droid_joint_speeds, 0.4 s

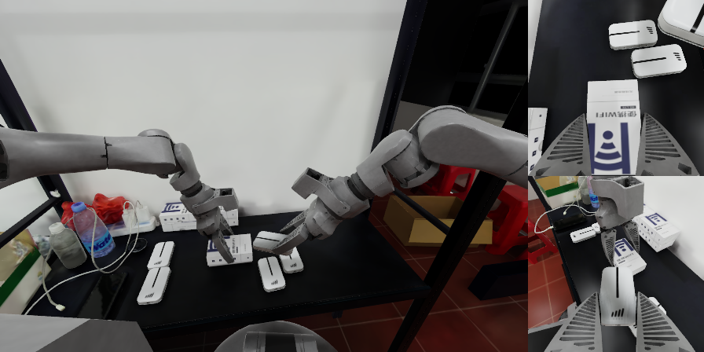R joints -26 -63 -54 -135 77 -67 10, 177 3 151, 20 59 -78, 95 -33 0, 61. L joints -5 62 104 -109 -39 44 -45, 259 164 38, 10 -31 -94, -99 -16 -5, 93. Base. Camera -241 27 557, 89 4 -46, 5 -100 -1

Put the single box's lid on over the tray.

[0.00, 0.00, 0.00, 0.00, 0.00, 0.00, 0.00, 0.54, -0.01, 0.02, 0.02, 0.00, 0.03, -0.02, -0.04, 0.26, 0.000, 0.000, 0.000]
